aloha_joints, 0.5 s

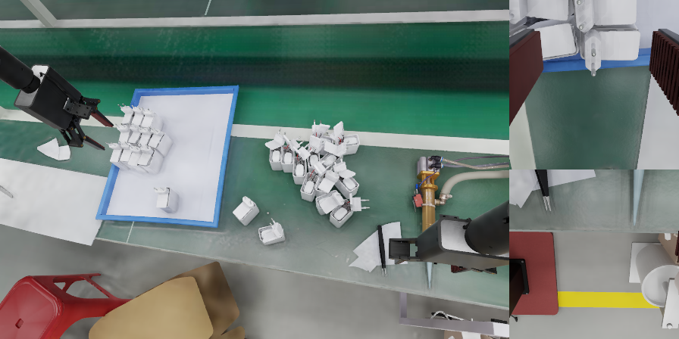R joints -69 62 126 -110 44 141 15, 446 -430 117, 0 3 -100, 0 -100 -3, 86. L joints 9 70 -57 -46 -53 106 55, 643 318 150, 7 1 -100, -100 3 -7, 58. Camera 330 -252 765, 37 24 -90, 17 -97 -18
[0.155, 1.225, -1.003, -0.797, -0.925, 1.853, 0.951, 0.67, -1.211, 1.076, 2.201, -1.920, 0.772, 2.469, 0.255, 1.00]

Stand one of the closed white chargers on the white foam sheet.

[0.254, 1.222, -1.006, -0.775, -0.904, 1.745, 0.995, 0.38, -1.213, 1.079, 2.201, -1.924, 0.772, 2.472, 0.258, 1.00]
